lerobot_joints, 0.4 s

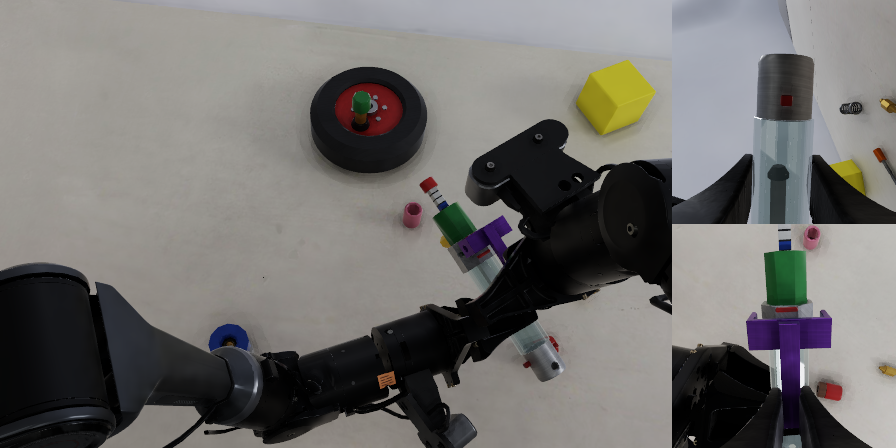R joints 21 78 -60 8 59 -25, 272 -184 199, 23 20 -95, 66 -75 0, 9. L joints -61 129 -57 0 -64 107, 258 -192 136, 46 -88 -6, 22 18 -96, 30. Camera 10 -61 722, 48 7 -87, 14 -99 0
{"right_j1.pos": 21.2, "right_j2.pos": 78.3, "right_j3.pos": -59.6, "right_j4.pos": 8.4, "right_j5.pos": 58.8, "right_j6.pos": -25.4, "right_grip.pos": 9, "left_j1.pos": -60.6, "left_j2.pos": 128.7, "left_j3.pos": -57.3, "left_j4.pos": 0.3, "left_j5.pos": -63.9, "left_j6.pos": 106.9, "left_grip.pos": 30}

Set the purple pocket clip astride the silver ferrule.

{"right_j1.pos": 21.3, "right_j2.pos": 79.1, "right_j3.pos": -59.0, "right_j4.pos": 8.4, "right_j5.pos": 57.5, "right_j6.pos": -25.4, "right_grip.pos": 0, "left_j1.pos": -60.6, "left_j2.pos": 128.7, "left_j3.pos": -57.3, "left_j4.pos": 0.3, "left_j5.pos": -63.9, "left_j6.pos": 106.9, "left_grip.pos": 0}
